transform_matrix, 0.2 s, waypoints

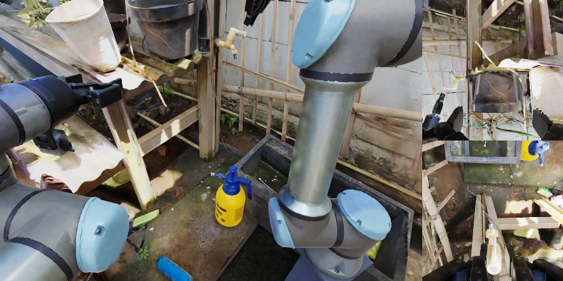R 649 -397 777, 29 22 -93, -41 91 9, 25. L 408 149 758, 78 -60 -19, 62 79 5, 88. Camera -86 138 961, 68 -35 -65, -46 -89 0
right matrix: -0.867 -0.405 0.289 0.649 -0.351 0.910 0.222 -0.397 -0.353 0.091 -0.931 0.777; gripper: 0.025
left matrix: -0.121 0.617 0.777 0.408 0.152 0.785 -0.600 0.149 -0.981 0.046 -0.189 0.758; gripper: 0.088

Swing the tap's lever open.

right matrix: -0.865 -0.407 0.293 0.657 -0.354 0.910 0.216 -0.393 -0.354 0.083 -0.931 0.764; gripper: 0.018
left matrix: -0.122 0.619 0.776 0.408 0.154 0.784 -0.601 0.149 -0.980 0.046 -0.191 0.758
